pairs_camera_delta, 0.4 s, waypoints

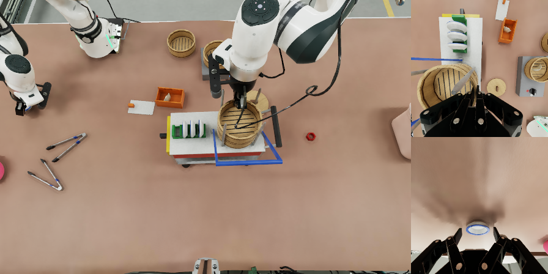R -845 -149 1055, -56 30 77, 2 94 -35, 83. L 103 -115 744, 1 34 94, -6 -94 34, 8. Camera 933, -2 -35 -94

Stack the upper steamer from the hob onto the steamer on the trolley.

R: position x=+0 y=+0 z=+0 rotation rx=+0.1 ry=+0.0 rz=-0.1 grip=+1 | L: position x=+5 y=-2 z=+3 rotation rx=+0.0 ry=+0.4 rz=+0.8 grip=-8
